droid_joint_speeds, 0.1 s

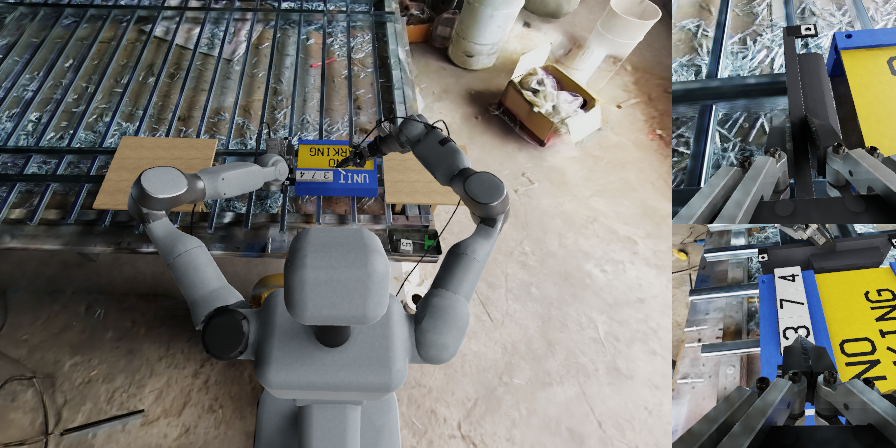R joints 39 62 -87 55 76 -8 -62, 638 -9 203, 5 75 -66, 100 -9 -3, 2. L joints 133 55 -80 -89 -137 4 -38, 715 193 142, 71 1 -70, 2 -100 0, 12. Camera -197 8 1206, 51 -1 -86, 2 -100 3

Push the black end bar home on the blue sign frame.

[-0.18, 0.32, 0.03, -0.67, -0.03, 0.35, -0.53, 1.00, 0.00, 0.00, 0.00, 0.00, 0.00, 0.00, 0.00, 1.00]
